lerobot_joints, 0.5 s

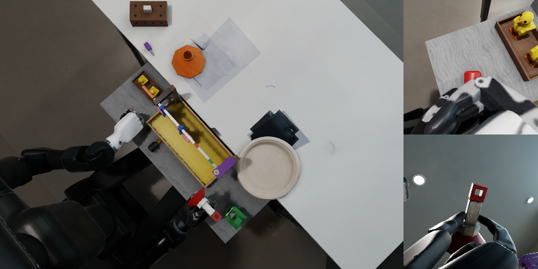R joints 1 2 2 -7 72 -1 16, 375 -166 204, 28 12 95, 95 -15 -27, 17, tips -10 89 177, -15 128 188, -23 87 125, -40 84 125, -57 84 116. L joints -5 16 -33 -22 127 -7 -60, 333 236 -31, 13 50 -85, 96 -27 -1, 39, tips 21 92 170, 22 154 175, 26 104 118, 46 107 114, 62 108 107. Camera 437 -63 1102, 6 8 -100, 80 -61 0
{"right_j1.pos": 1.3, "right_j2.pos": 2.0, "right_j3.pos": 1.6, "right_j4.pos": -7.2, "right_j5.pos": 72.3, "right_j6.pos": -0.6, "right_j7.pos": 16.1, "right_grip.pos": 19, "right_thumb_x.pos": -10.2, "right_thumb_y.pos": 88.9, "right_thumb_z.pos": 177.1, "right_index_x.pos": -15.3, "right_index_y.pos": 128.1, "right_index_z.pos": 187.5, "right_middle_x.pos": -22.6, "right_middle_y.pos": 86.9, "right_middle_z.pos": 125.2, "right_ring_x.pos": -39.7, "right_ring_y.pos": 83.9, "right_ring_z.pos": 125.0, "right_little_x.pos": -57.3, "right_little_y.pos": 83.7, "right_little_z.pos": 116.4, "left_j1.pos": -4.7, "left_j2.pos": 15.9, "left_j3.pos": -32.7, "left_j4.pos": -22.4, "left_j5.pos": 127.2, "left_j6.pos": -7.0, "left_j7.pos": -59.9, "left_grip.pos": 42, "left_thumb_x.pos": 21.1, "left_thumb_y.pos": 91.6, "left_thumb_z.pos": 170.1, "left_index_x.pos": 22.1, "left_index_y.pos": 153.9, "left_index_z.pos": 175.0, "left_middle_x.pos": 25.8, "left_middle_y.pos": 104.4, "left_middle_z.pos": 118.1, "left_ring_x.pos": 46.3, "left_ring_y.pos": 106.8, "left_ring_z.pos": 113.8, "left_little_x.pos": 61.7, "left_little_y.pos": 108.2, "left_little_z.pos": 107.3}

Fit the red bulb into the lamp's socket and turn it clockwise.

{"right_j1.pos": 1.3, "right_j2.pos": 2.0, "right_j3.pos": 1.6, "right_j4.pos": -7.2, "right_j5.pos": 72.3, "right_j6.pos": -0.6, "right_j7.pos": 16.1, "right_grip.pos": 0, "right_thumb_x.pos": -10.5, "right_thumb_y.pos": 88.4, "right_thumb_z.pos": 177.3, "right_index_x.pos": -15.2, "right_index_y.pos": 128.0, "right_index_z.pos": 187.5, "right_middle_x.pos": -22.6, "right_middle_y.pos": 86.9, "right_middle_z.pos": 125.2, "right_ring_x.pos": -39.7, "right_ring_y.pos": 83.9, "right_ring_z.pos": 125.0, "right_little_x.pos": -57.3, "right_little_y.pos": 83.7, "right_little_z.pos": 116.4, "left_j1.pos": -7.4, "left_j2.pos": 24.9, "left_j3.pos": -12.1, "left_j4.pos": -26.4, "left_j5.pos": 82.7, "left_j6.pos": -8.0, "left_j7.pos": -59.6, "left_grip.pos": 49, "left_thumb_x.pos": 21.1, "left_thumb_y.pos": 92.0, "left_thumb_z.pos": 170.0, "left_index_x.pos": 22.1, "left_index_y.pos": 153.4, "left_index_z.pos": 175.0, "left_middle_x.pos": 25.8, "left_middle_y.pos": 104.4, "left_middle_z.pos": 118.1, "left_ring_x.pos": 46.3, "left_ring_y.pos": 106.8, "left_ring_z.pos": 113.8, "left_little_x.pos": 61.7, "left_little_y.pos": 108.2, "left_little_z.pos": 107.3}
